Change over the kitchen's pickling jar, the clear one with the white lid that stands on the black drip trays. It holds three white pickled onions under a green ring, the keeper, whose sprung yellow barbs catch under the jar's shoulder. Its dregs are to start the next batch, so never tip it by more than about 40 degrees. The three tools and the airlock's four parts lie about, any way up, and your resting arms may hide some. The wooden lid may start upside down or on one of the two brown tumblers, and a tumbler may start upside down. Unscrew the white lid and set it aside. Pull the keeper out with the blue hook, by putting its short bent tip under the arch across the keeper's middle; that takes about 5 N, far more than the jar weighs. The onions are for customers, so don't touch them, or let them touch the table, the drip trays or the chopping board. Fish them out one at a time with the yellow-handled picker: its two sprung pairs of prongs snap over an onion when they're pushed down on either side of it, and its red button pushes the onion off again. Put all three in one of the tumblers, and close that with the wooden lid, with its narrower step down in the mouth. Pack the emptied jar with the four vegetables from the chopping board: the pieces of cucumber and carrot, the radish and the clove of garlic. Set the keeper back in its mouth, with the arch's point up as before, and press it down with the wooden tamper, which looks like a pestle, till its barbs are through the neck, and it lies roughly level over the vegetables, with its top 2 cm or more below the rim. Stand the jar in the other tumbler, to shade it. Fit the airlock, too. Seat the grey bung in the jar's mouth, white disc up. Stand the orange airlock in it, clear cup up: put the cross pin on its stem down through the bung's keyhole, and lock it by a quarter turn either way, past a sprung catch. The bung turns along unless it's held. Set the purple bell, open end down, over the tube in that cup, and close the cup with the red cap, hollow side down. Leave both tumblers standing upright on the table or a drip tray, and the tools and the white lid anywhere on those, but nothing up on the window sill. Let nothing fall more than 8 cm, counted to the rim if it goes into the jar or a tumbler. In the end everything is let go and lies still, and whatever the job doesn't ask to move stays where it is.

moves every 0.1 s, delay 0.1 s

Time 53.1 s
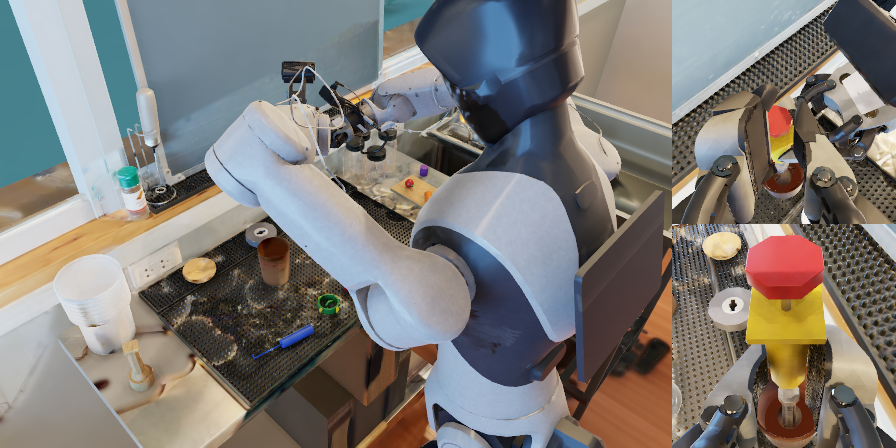C540 R484674533414524456454499589022e606628532 L487654525498531595600498503029e477598399

R501452498 L521531452508497499540
R507456482501502500490e527485498 L524547455507498499540
R512464468501504500490e537489498 L520553457505498499532
R519470450499503501490 L515558459504498499516
R521474446500504501490 L512559461503499498505
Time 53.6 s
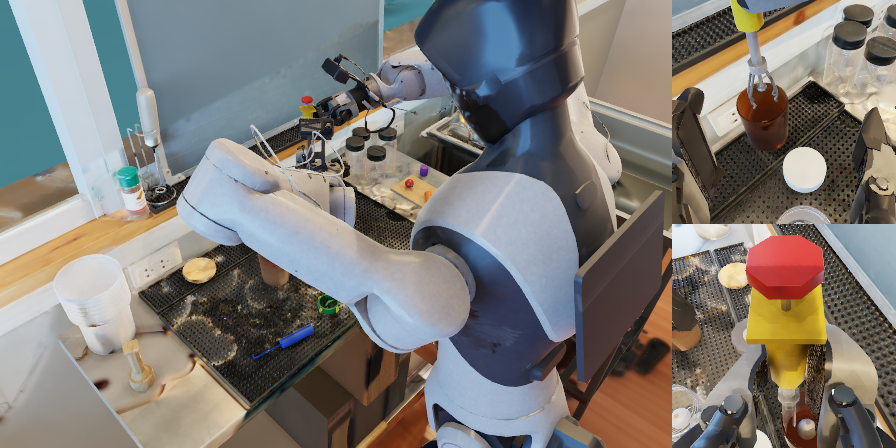C540 R488655523411524461459498591022e617621531 L496673504493516599600499507085e469609392

R522491442500504500490 L508562463501499498500
R523505442500504500490 L505562464500498499500e486550504
R521519448499503499490e521515501 L504555469e490545503
R518522455499502500490e514518503 L502547473499499499500
R513519469499502500490 L500532482
